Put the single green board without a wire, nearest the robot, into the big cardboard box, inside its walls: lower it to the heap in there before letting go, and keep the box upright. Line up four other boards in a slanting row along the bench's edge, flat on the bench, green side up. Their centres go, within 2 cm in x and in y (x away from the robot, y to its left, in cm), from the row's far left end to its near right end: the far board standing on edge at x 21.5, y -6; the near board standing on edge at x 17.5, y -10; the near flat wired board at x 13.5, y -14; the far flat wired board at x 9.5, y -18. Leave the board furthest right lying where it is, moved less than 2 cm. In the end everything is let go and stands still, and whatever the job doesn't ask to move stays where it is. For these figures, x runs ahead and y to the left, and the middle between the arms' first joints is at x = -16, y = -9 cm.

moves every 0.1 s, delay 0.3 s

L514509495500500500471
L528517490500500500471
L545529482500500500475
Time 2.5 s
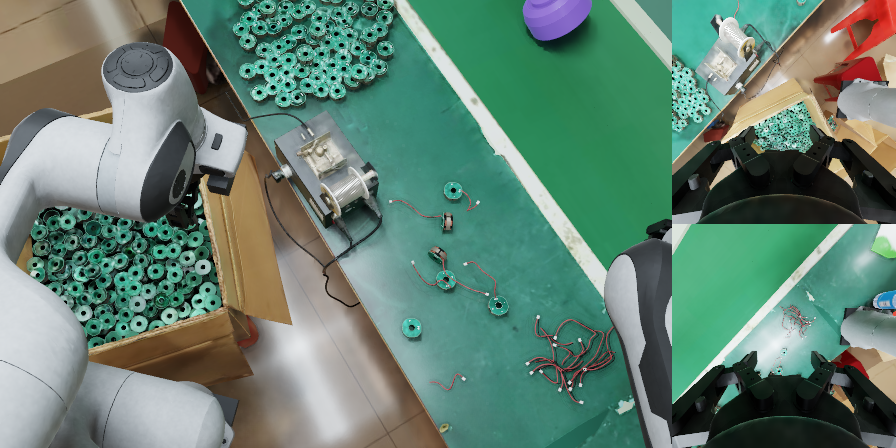C571 R602726301499600501476500403085e572641186 L447729338499600498478498403085e423641224

L557538475500499500484
L562544471500499500493
L562545469
L560544469
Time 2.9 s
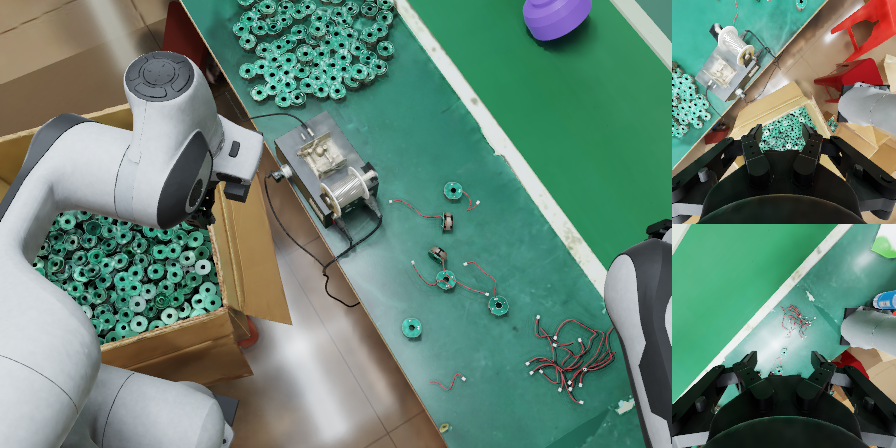C571 R602726301499600501476500403085e572641186 L456734335499600498476498403056e423641225

L558544470
L558544470
L558545470499497499500
L558545470499497499500
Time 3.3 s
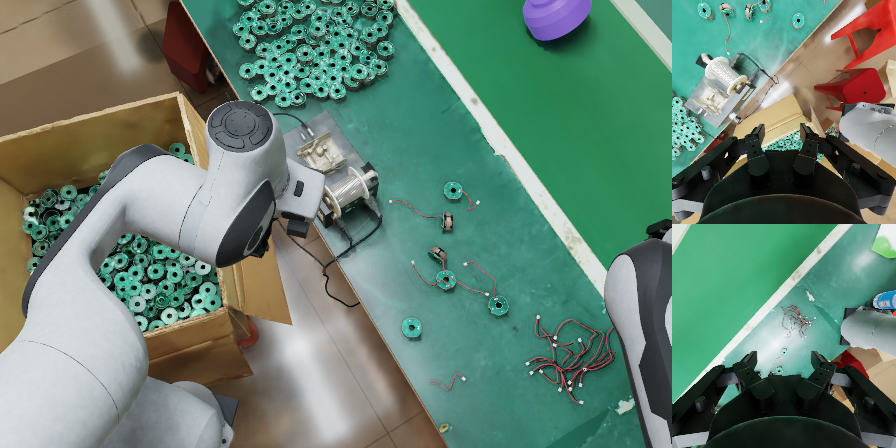C571 R602726301499600501476500403085e572641186 L477747326499600499476499403056e424639230

L558546470499496499500
L558547470499496500500
L559547469499497500500
L561546469498497499500
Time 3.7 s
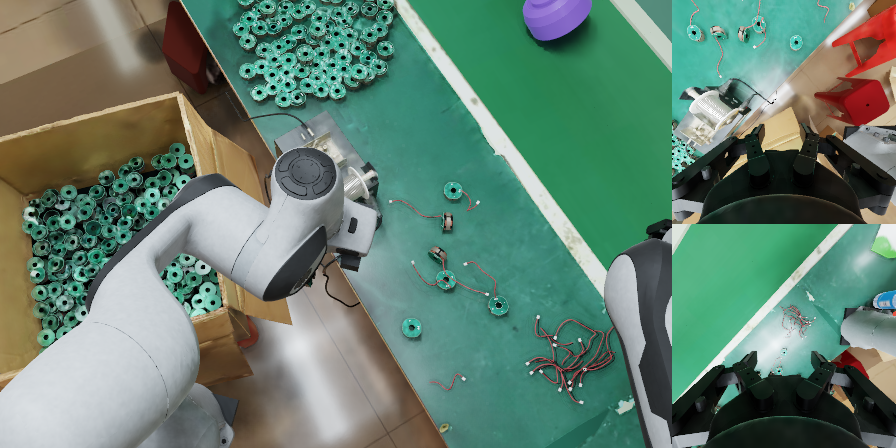C571 R602726301499600501476500403085e572641186 L493757319500600500476500403056e429636238

L563545469498497499500
L560544472498497499500
L558543473498497500500
L550539478497497500500
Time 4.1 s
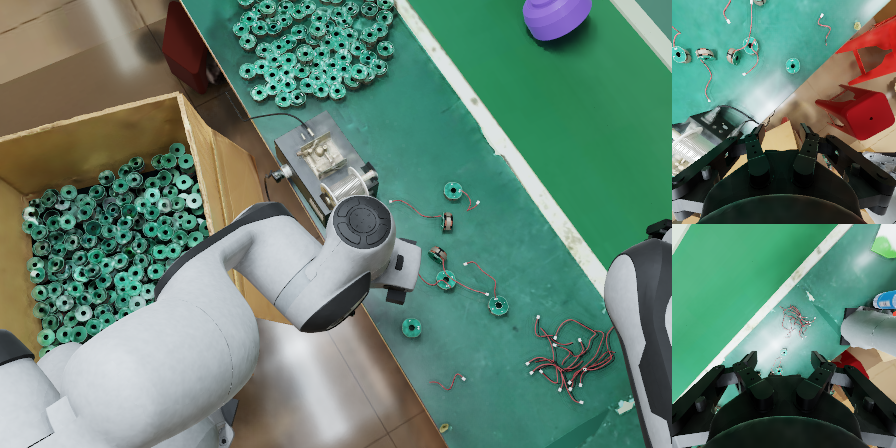C571 R602726301499600501476500403085e572641186 L509769310500600502478501402056e438635250

L543535481497497499500
L535529487497497499500
L528525489497497499500
L522520490498498500500
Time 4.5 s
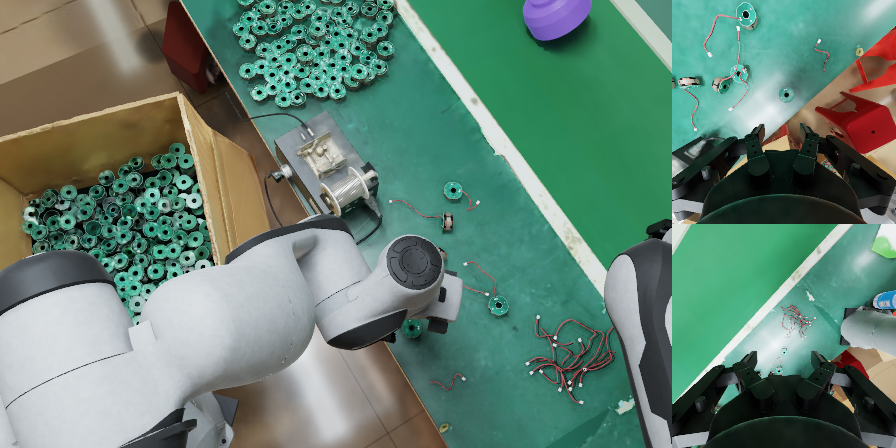C571 R602726301499600501476500403085e572641186 L523779303499600502478502402056e448636265

L518516491
L513512493
L508508496
L505505498
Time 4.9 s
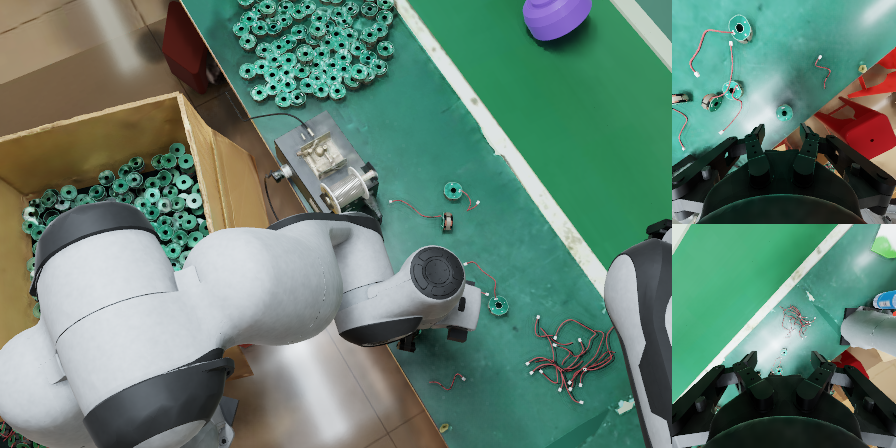C571 R602726301499600501476500403085e572641186 L529785301499600500479500402056e453638274

L503504499
L502503499
L502503499
L502503498
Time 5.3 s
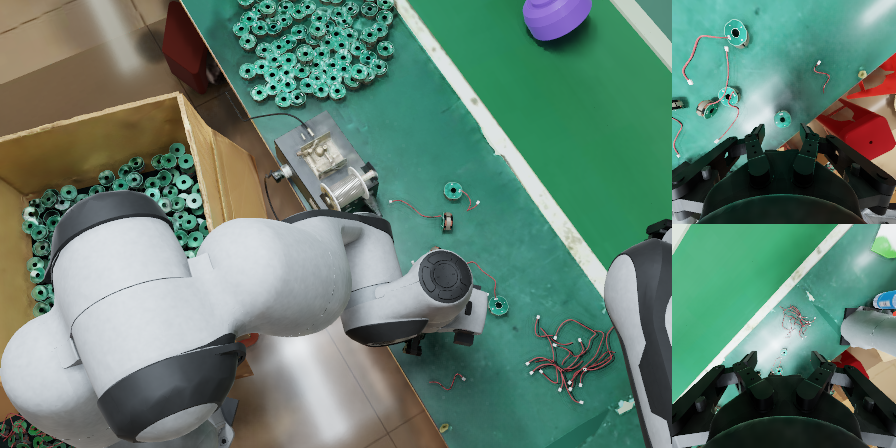C571 R602726301499600501476500403085e572641186 L531786300499600500479500402056e455640277

L502503499
L501502499
hold
hold
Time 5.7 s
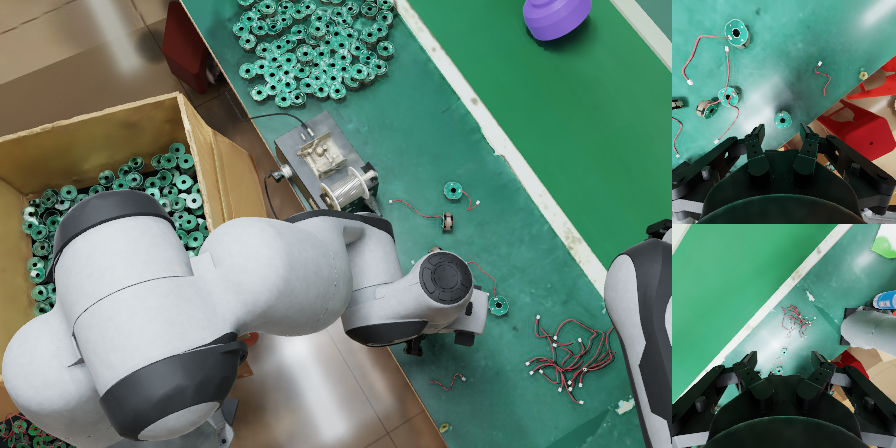C571 R602726301499600501476500403085e572641186 L531786300499600500480500402056e456640277

hold
hold
hold
L502509501
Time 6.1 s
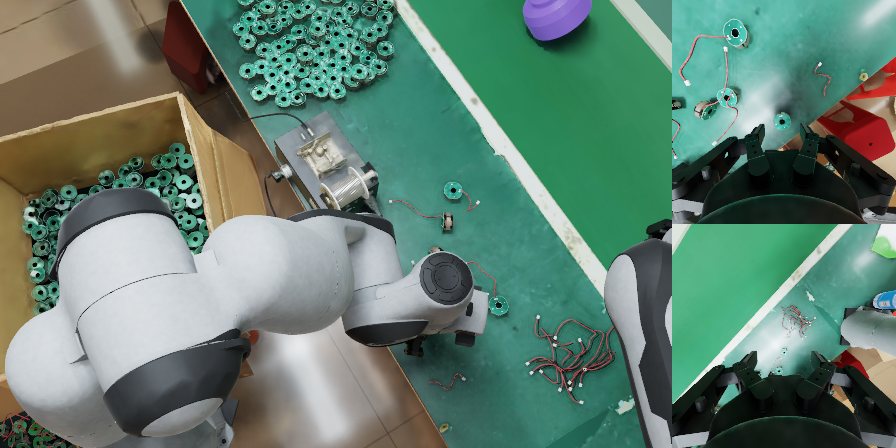C571 R602726301499600501476500403085e572641186 L532787299500600500481500402056e456640279

L504519503
L504519502
L504520500
L504519499
L503516499
L503513499
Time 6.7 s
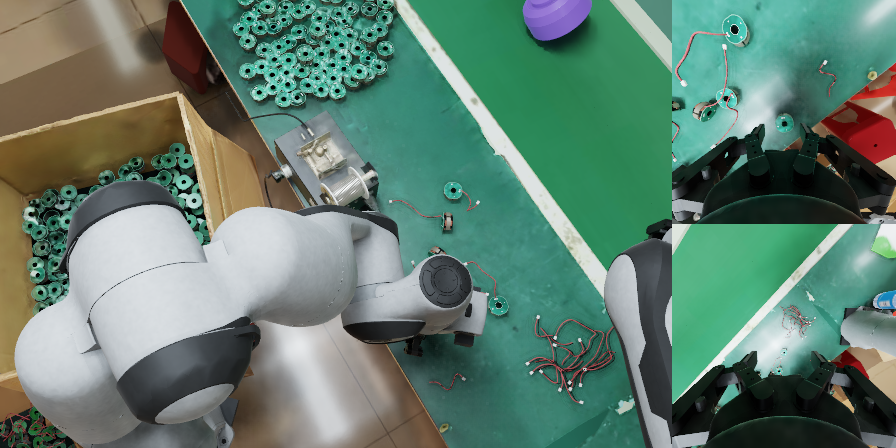C571 R602726301499600501476500403085e572641186 L532792300499600501480501402056e459642282

L502510499
L501507499
L500505500
L499503500
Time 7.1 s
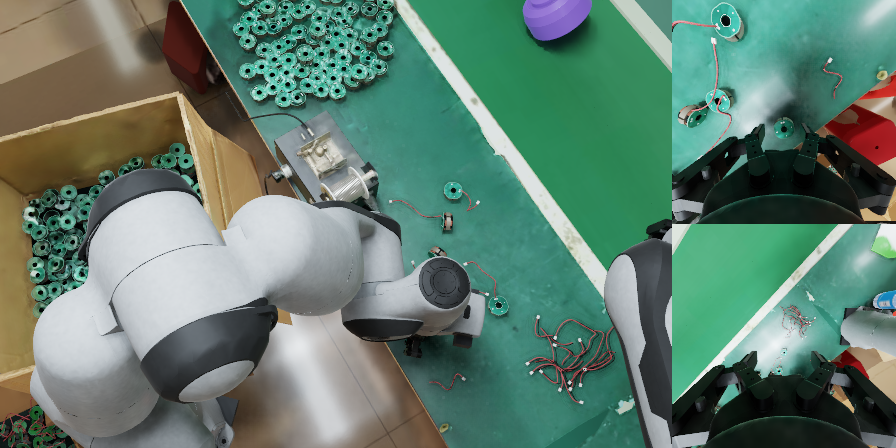C571 R602726301499600501476500403085e572641186 L532795300499600500480500402056e461644285

L500502500500500499486
L500501500500500499486
L500501499500500500489
hold
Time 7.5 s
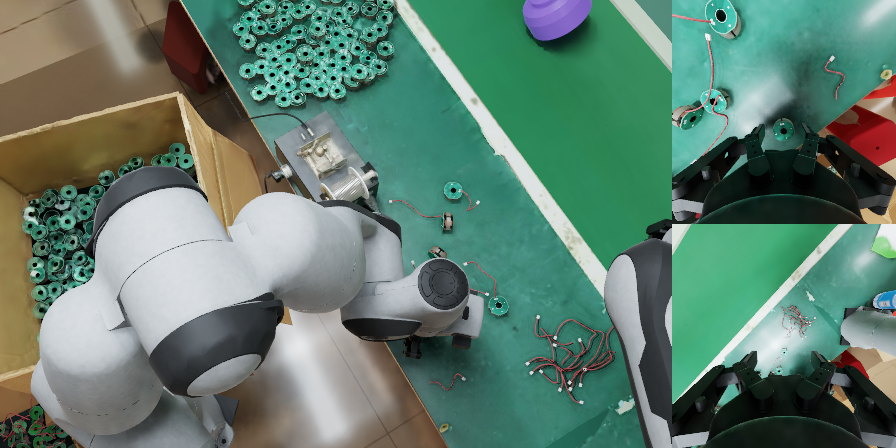C571 R602726301499600501476500403085e572641186 L532796300500600500480500402052e462645286

hold
hold
hold
hold
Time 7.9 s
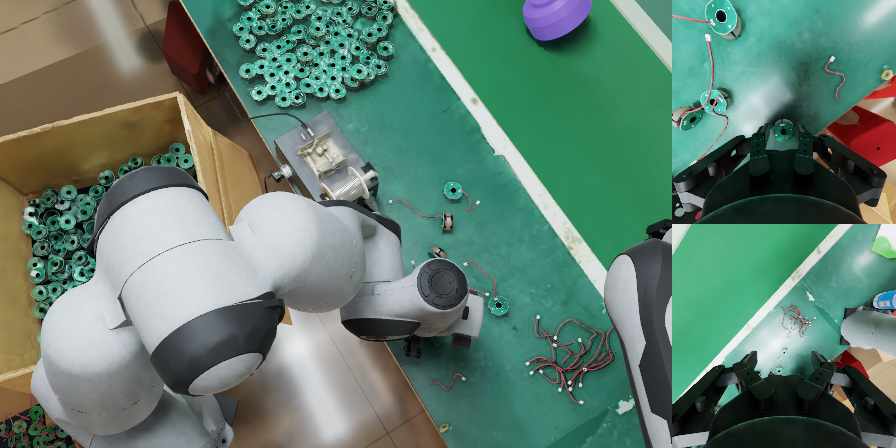C571 R602726301499600501476500403085e572641186 L532797300500600500480500402041e462645286

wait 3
L499500500500500500460
L499500500500500500460
L499500500500500500463
L499500500500500500467
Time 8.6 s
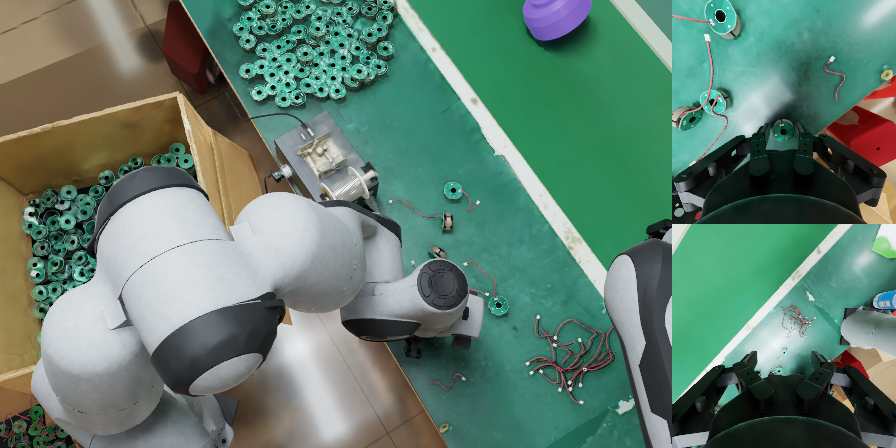C571 R602726301499600501476500403085e572641186 L532797300500600500480500402037e462645286

L499500500500500500468
L499500500500500500468
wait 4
L495491502
L491483505
L491483505
L491484504
L493487502
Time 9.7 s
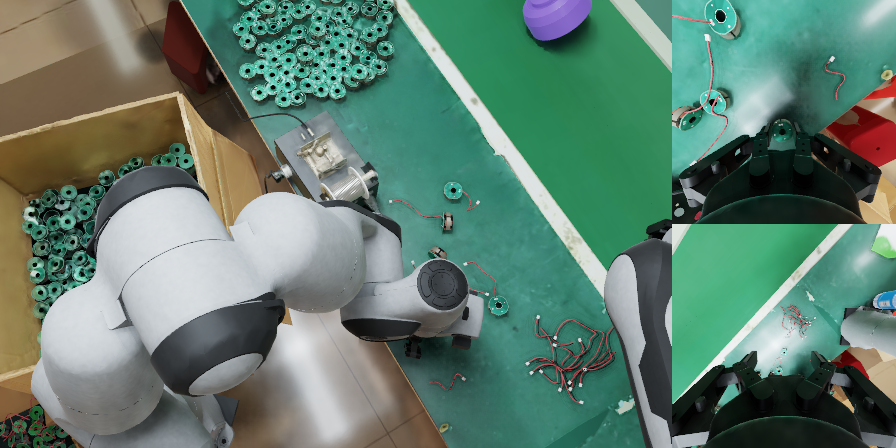C571 R602726301499600501476500403085e572641186 L532796300500600500481500402032e462645286

L494490500
L495492499
L495493499
L495493500
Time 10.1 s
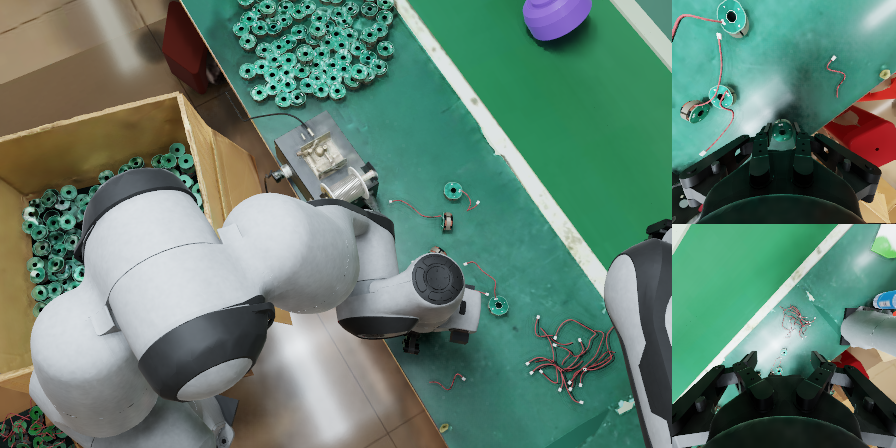C571 R602726301499600501476500403085e572641186 L531794301501600500482500402032e460644284

L496495501
L498496501
hold
hold
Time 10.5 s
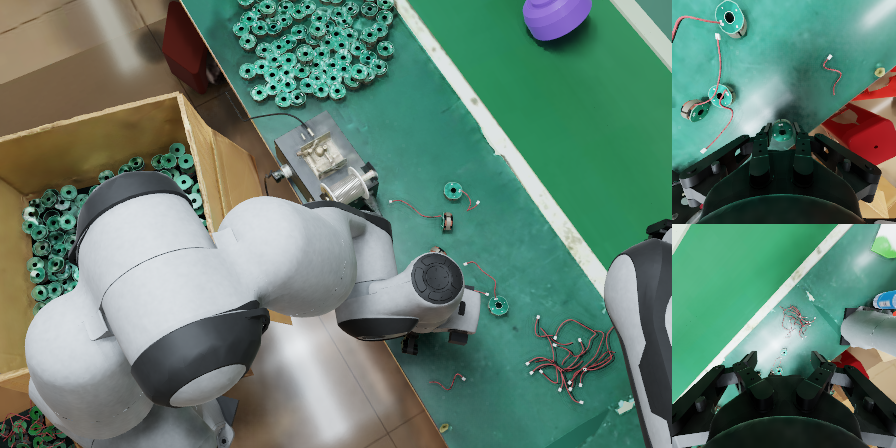C571 R602726301499600501476500403085e572641186 L530793301500600500481500402032e459643283

hold
L501502499
L501502499
L501502500
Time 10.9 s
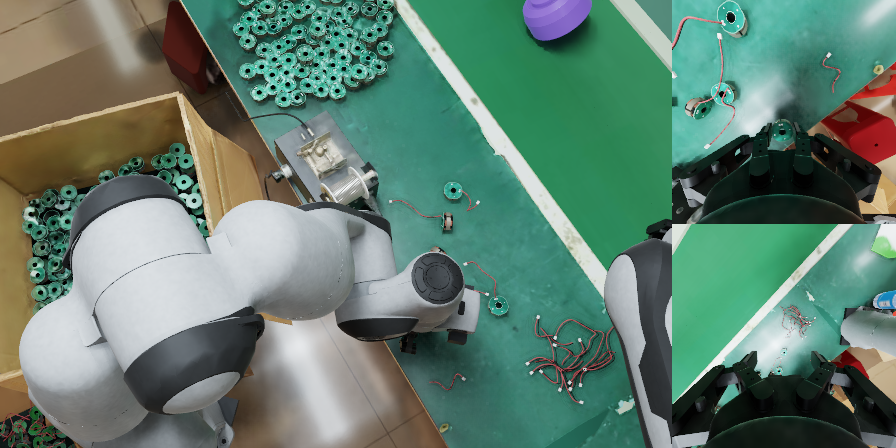C571 R602726301499600501476500403085e572641186 L530792301500600500480500402032e457641281

L501502500
L501502500
L501502500
L501502500
L489487509
L477473518
L463459530
L452449539
L445445543504501500490
L442445542505501501490
L439449540505501501490
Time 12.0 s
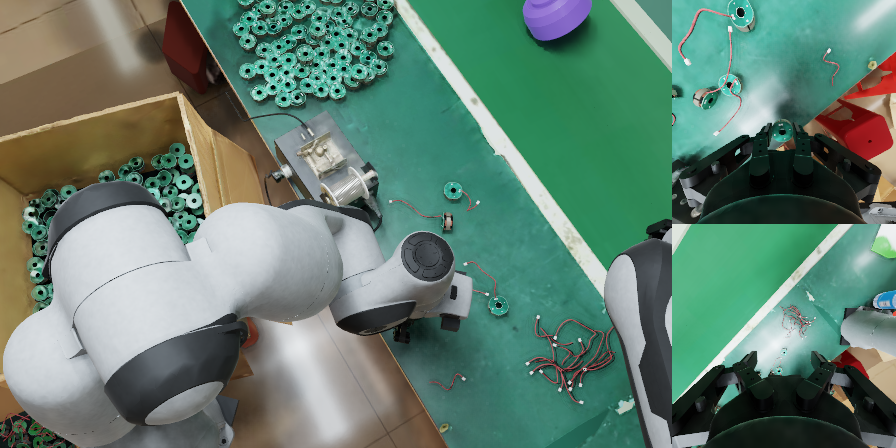C571 R602726301499600501476500403085e572641186 L524785307501600495481496402032e452639276

L437454539505501500490
L434462538504501500490
L431467536
R491509503500495500471 L429475533
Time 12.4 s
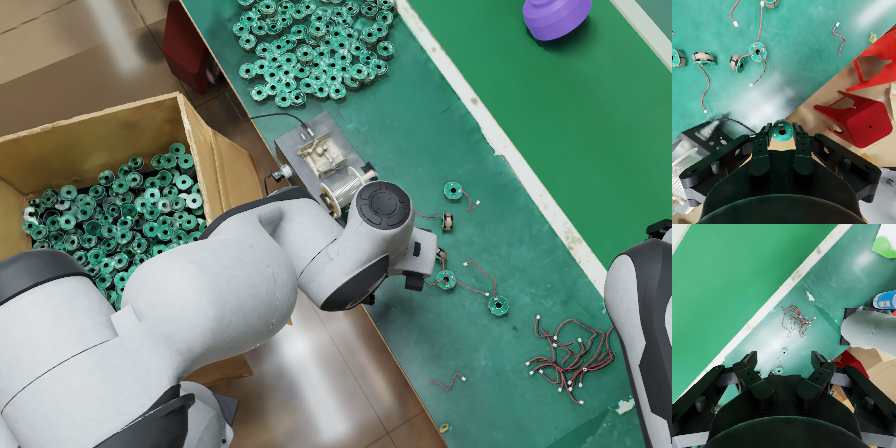C571 R602726301499600501476500403085e572641186 L508771320500600497481497402032e443635260

R483518506500491500471 L429479531
R473529510500485500475 L428485529
R466538512500482500484 L427490528
R462543513500480500492 L425495526
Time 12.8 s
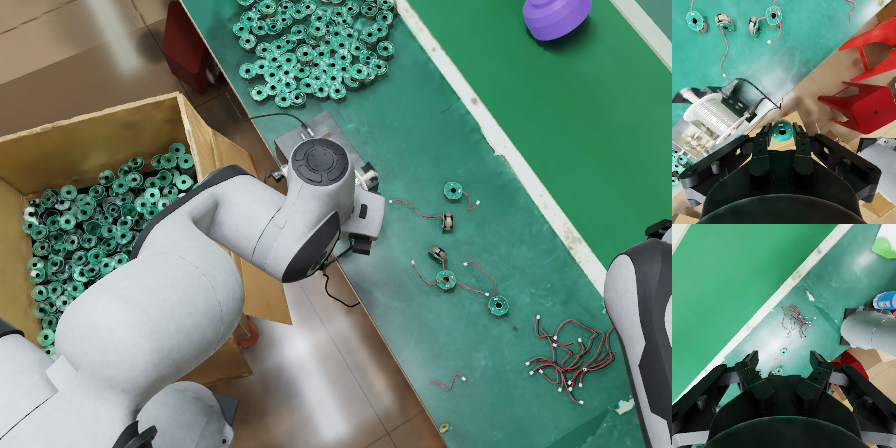C571 R601727302499600501478500402072e573640187 L487764331500600499481499402032e436634250

R460544513500480501500 L424499524
R460544514500479501500 L424505520
R461543514500479501500 L425509519
R462543515500479501500 L426516517
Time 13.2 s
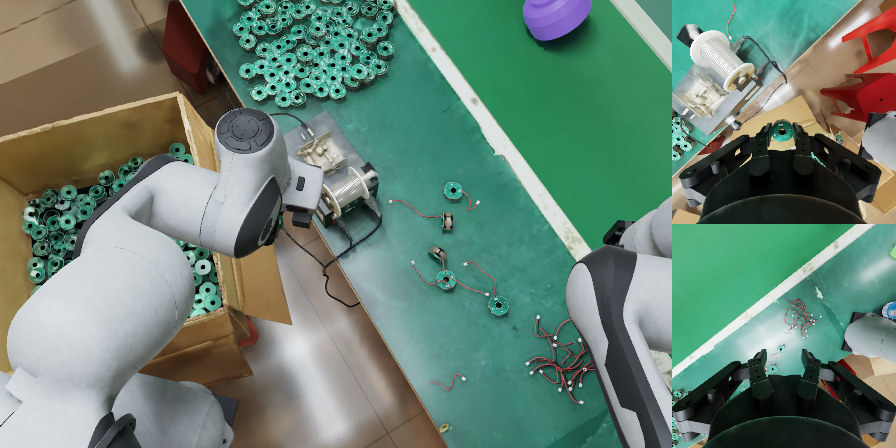C571 R591737305500600500496500400056e576638192 L465763340501600499482499402032e433634248

R462544514500479501500 L427521517
R462544514500479501500 L429529514
R461545514500479502500 L430534512
R461545514500479502500 L432539509
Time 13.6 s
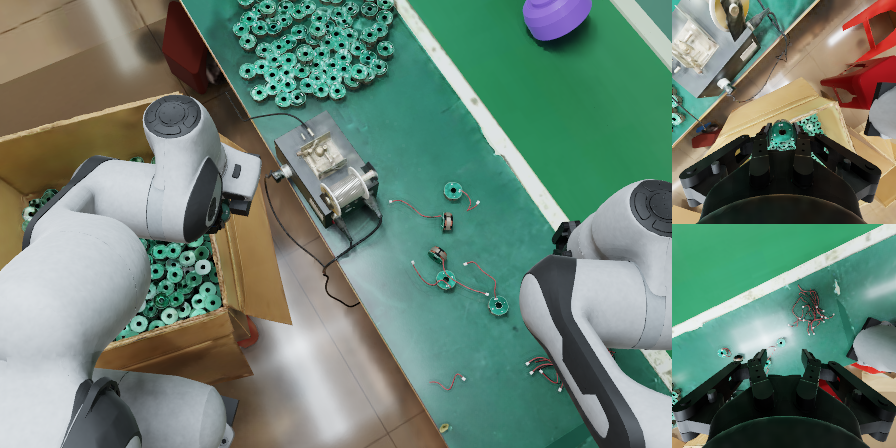C571 R580748309501600500517500401056e578635201 L443766344501600498482498402032e432634251

R461545515500479501500 L433543508
R462544514499480501500 L434546506
R462544515499480501500 L435549506
R463542517499480501500 L436552506
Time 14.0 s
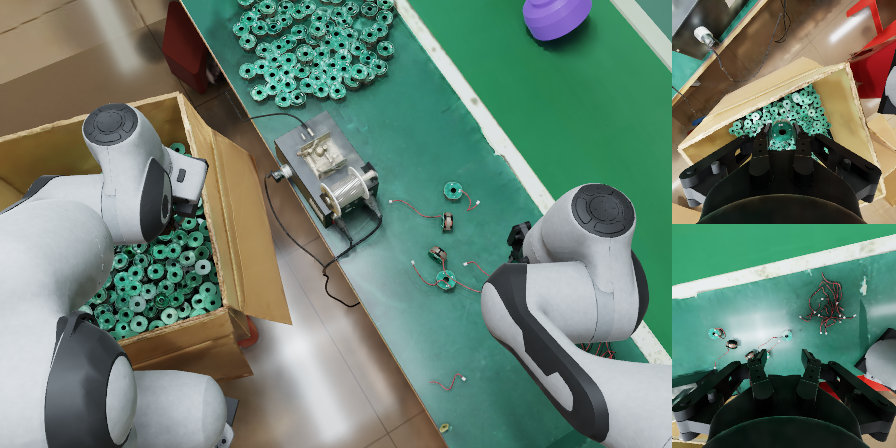C571 R569760313501600501537500407056e579633214 L422775345502600499482499402032e429634261

R465541518499480501500 L438555508
R469537517499482501500 L442557510
R473533515500484500500 L446560511
R478528513500487500500 L455556511
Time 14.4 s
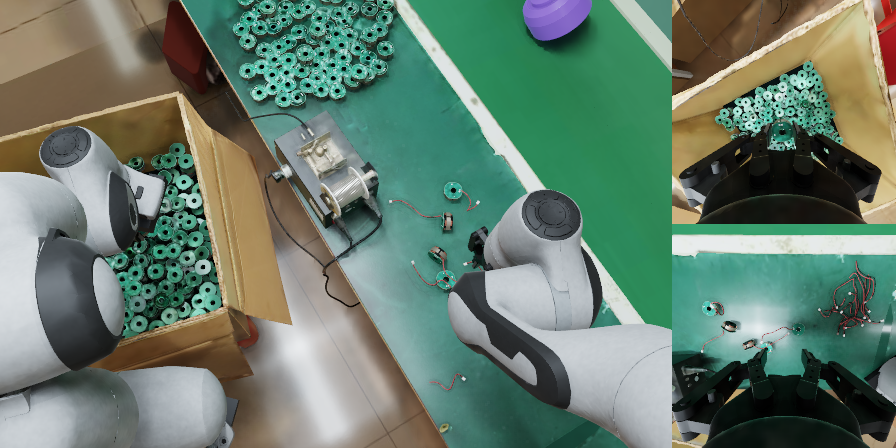C571 R559771316500600500555500416056e577633228 L404788343502600500481500402032e424637277

R481524512500488500500 L465552512
R483520510500490500500 L475543513
R485518509500491500500 L481536513
R487515508501492500500 L486528512
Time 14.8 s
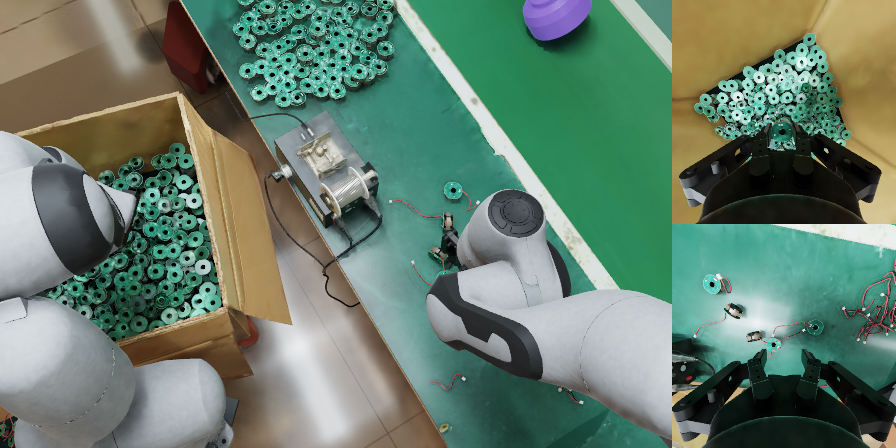C571 R552780318500600500565500424056e575635240 L390803342501600499481499402032e418644295

R488514507501493500500 L488523511
R491510505501495500500 L491515510
R494507504500497500500 L493509510
R496505503 L494505509
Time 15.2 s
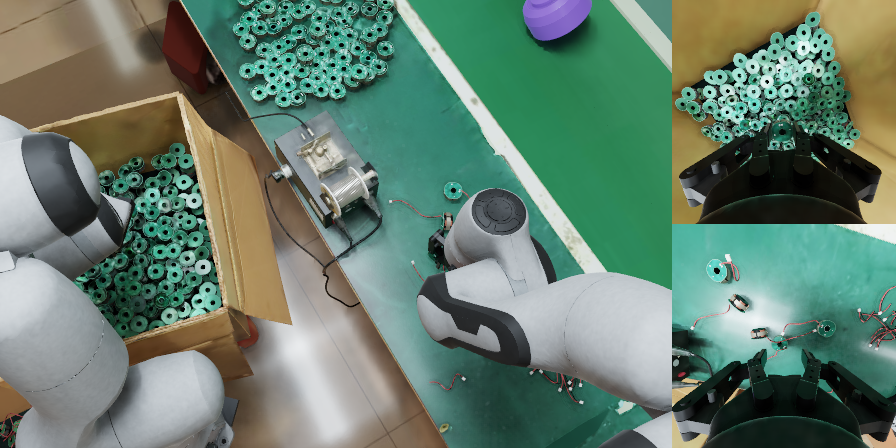C571 R549784320500600500570500429056e574636246 L387812343502600498481498402032e412650304

R497503503 L495502509
R497503502 L495502508
R497503502 L495502508
R497503501 L496502506
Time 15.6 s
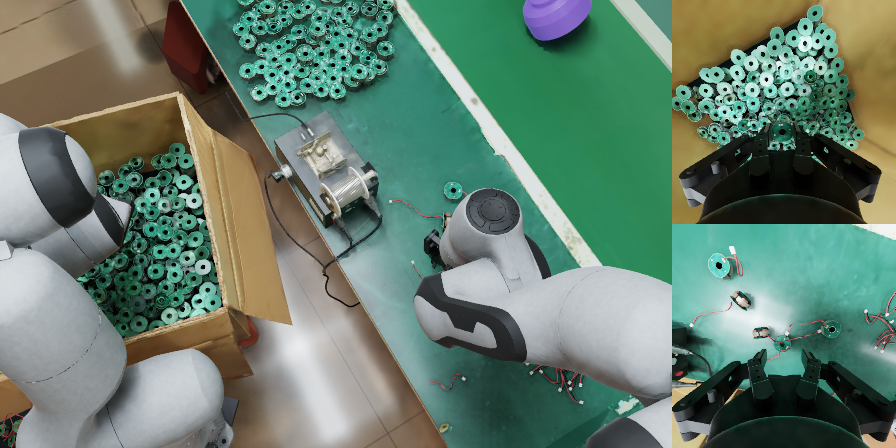C571 R548785320500600499571499430056e574637248 L386814344502600498481498402032e410652306

R498502501 L497502504
R499502501 L499502502
hold
hold
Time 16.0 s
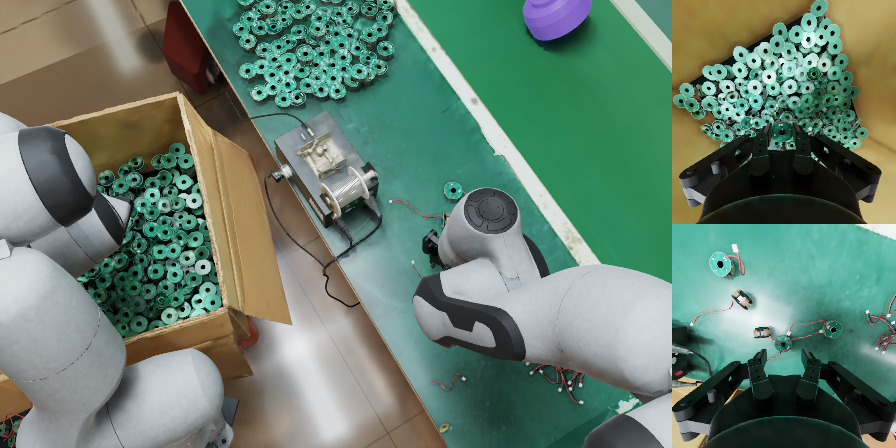C571 R548785321500600499572499431056e574637248 L385814345500600500480500402032e410652306

hold
hold
hold
R501506501 L500514499
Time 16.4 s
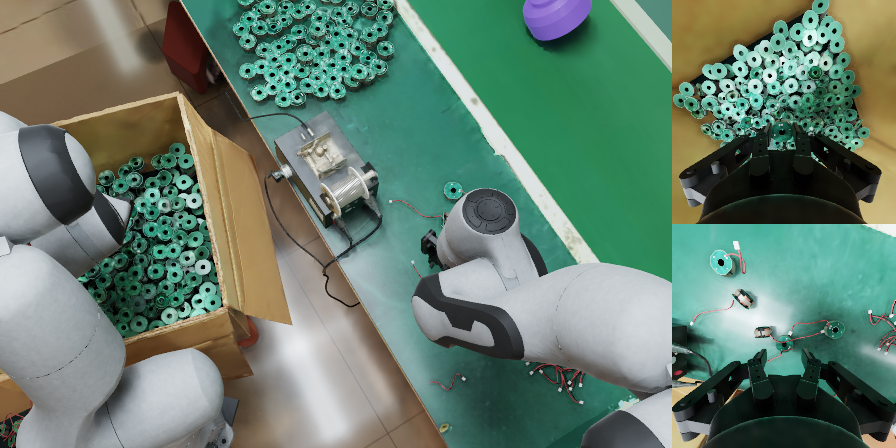C571 R547786321500600500572500431056e574638250 L385815346500600500480500402032e409654307

R500513501 L500529499
R500518502 L500539499
R500521501 L499547499
R500522501 L499549501
R500519501 L499543502
R499517501 L499536503
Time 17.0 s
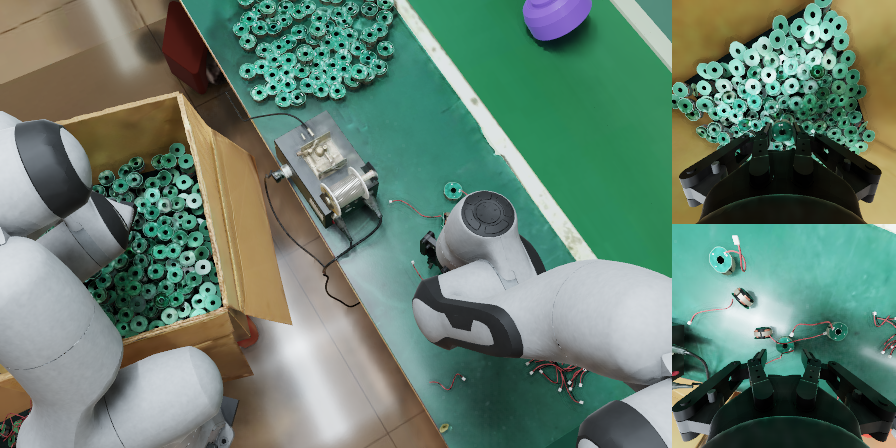C571 R547789321500600500574500432056e573639252 L385822345500600500480500402032e406659312

R499513501 L499527504
R499510501 L498520504
R499507501 L498513503
R499505500 L499509503
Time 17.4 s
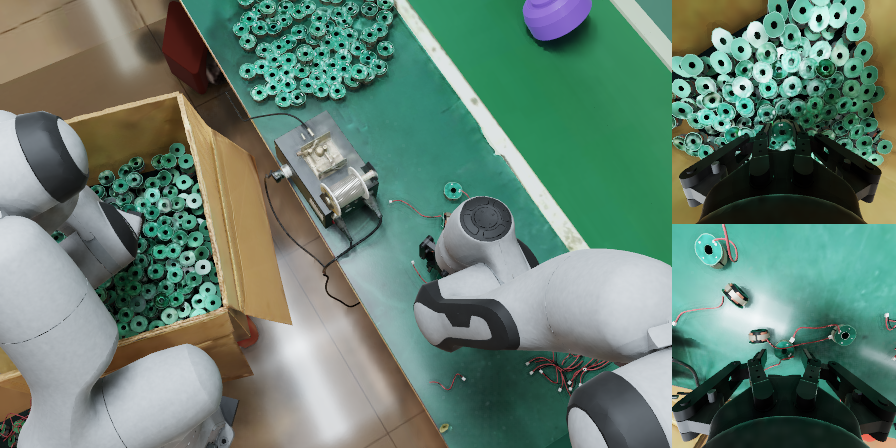C571 R548794321500600500574500433056e573641257 L385833345500600500481500402032e401668318

R499504499 L499507502
R500503499 L499505502
R500502499501503500485 L499504501
R500501499501503500485 L499502501
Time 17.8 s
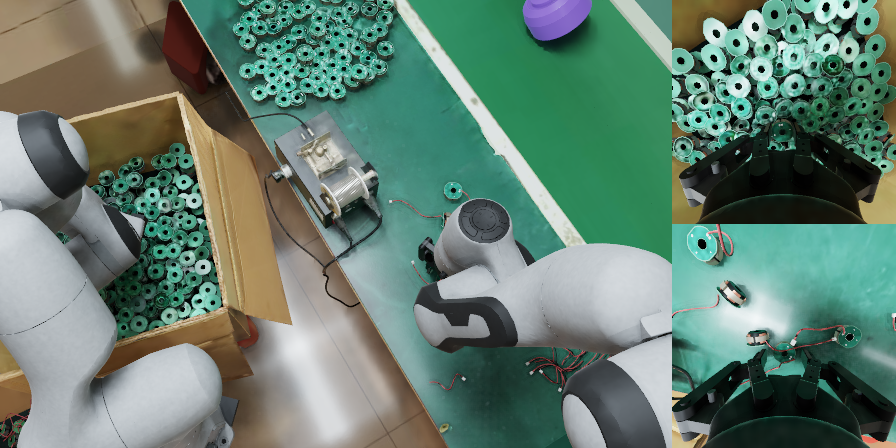C571 R547796321500600499574500433056e572642259 L385837345500600500481500402032e399672320

R500501499500503500489
R500501498
R500500498
hold
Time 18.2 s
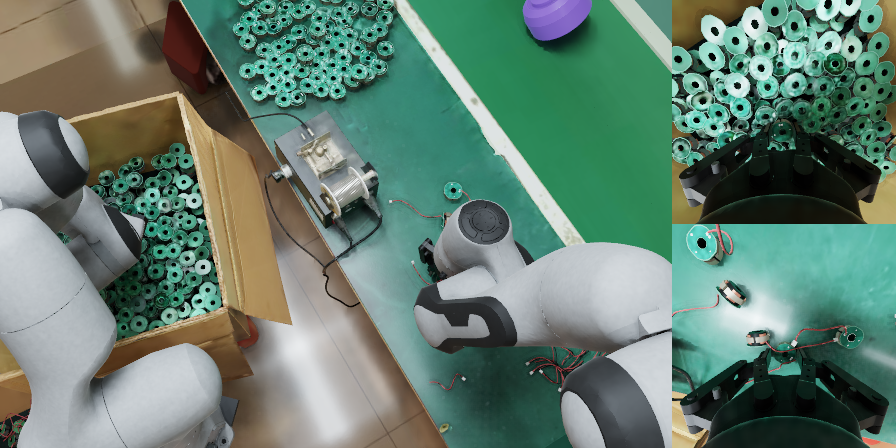C571 R547796321500600500574500433040e572642260 L385837345500600500481500402032e399673321

hold
hold
hold
hold
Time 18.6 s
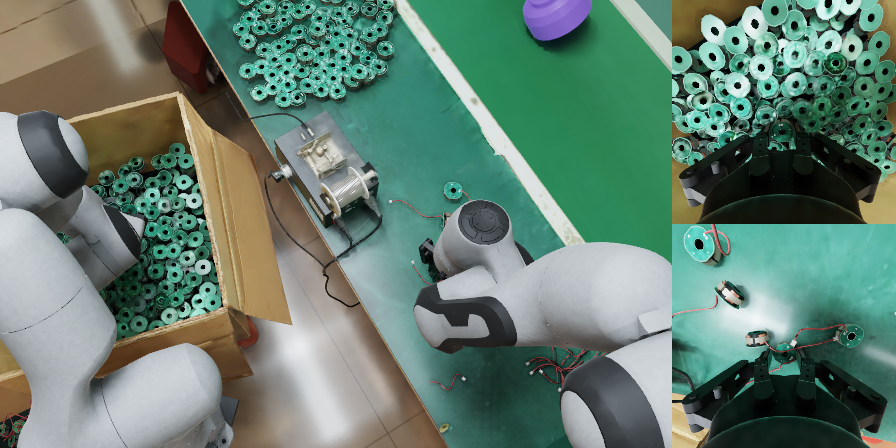C571 R547797321500600500572500431040e572643260 L385837346500600500480500402032e399673321

hold
R501500499500499500460
R501500499500499500460
R501500499500499500463
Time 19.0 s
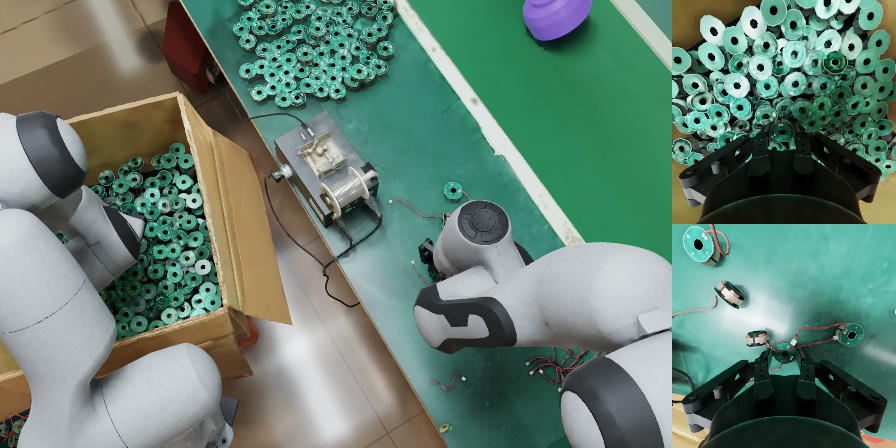C571 R547797321500600500572500431040e572642260 L385838346500600500480500402032e399673320

R501500499500499500467
R501500499500499500467
R501500499500499500467
hold
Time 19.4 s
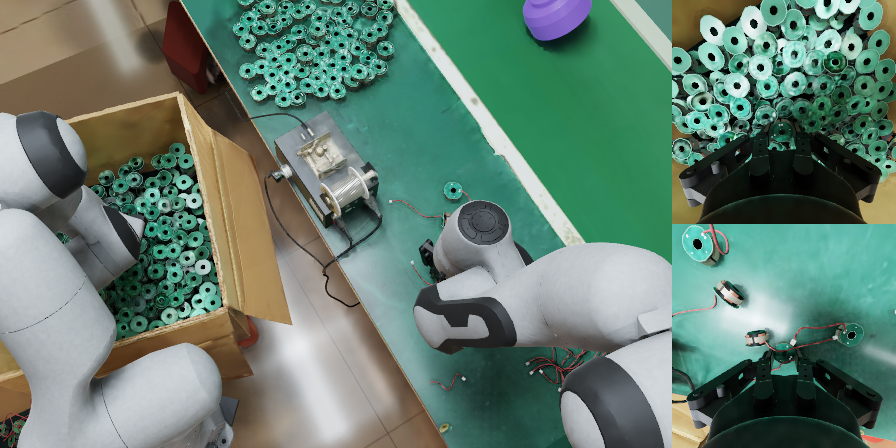C571 R547797321500600500572500431032e572642260 L385838346500600500480500402032e399673320

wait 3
R494501495 L501500500500500500523
R488502491 L501500500500500500523
R488502491 L501500500500500500523
R486498486 L501500500500500500515
R485495483 L501500500500500500506
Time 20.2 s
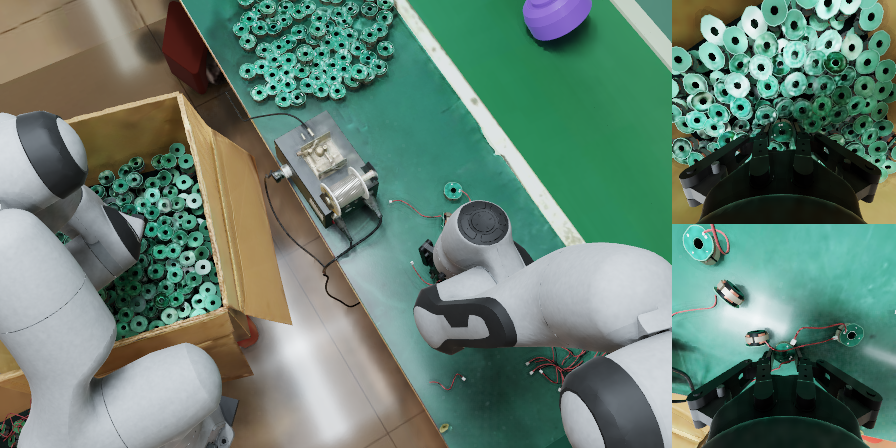C571 R547797321500600500573500431032e572642260 L385837346500600500480500402040e399673320

R486492482500500500490
R487491483
R489489486
R491487490
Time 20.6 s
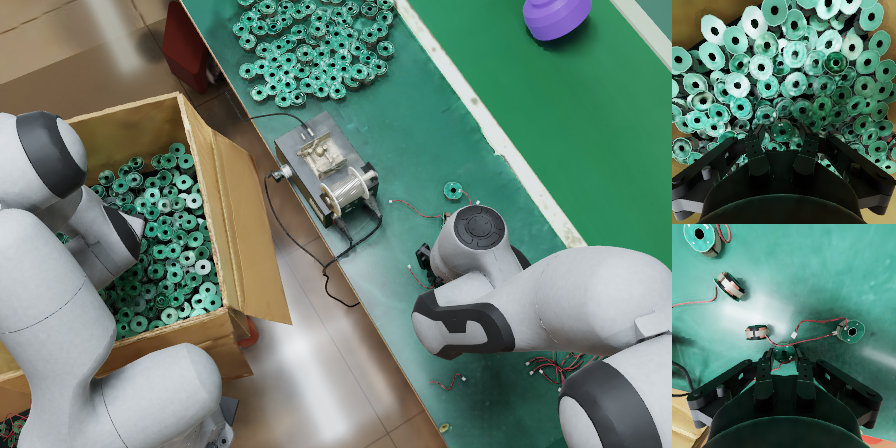C571 R545797318500600500574500433032e572642259 L385837346500600500480500402055e399673320

R493486492501502500490
R493485493
R493486495
R494487496
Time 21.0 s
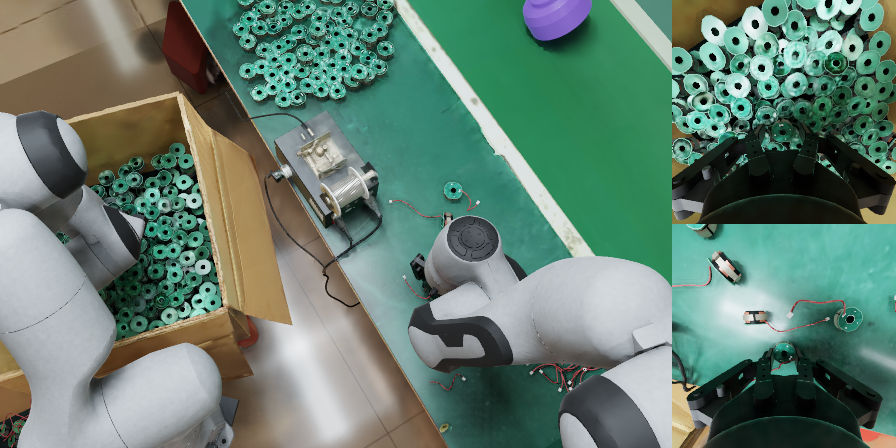C571 R544796314500600499576499434032e571641256 L385837346500600500480500402055e399673320

R494489498
R495491499500503500490
R495492499500503500490
R495492499500503500490
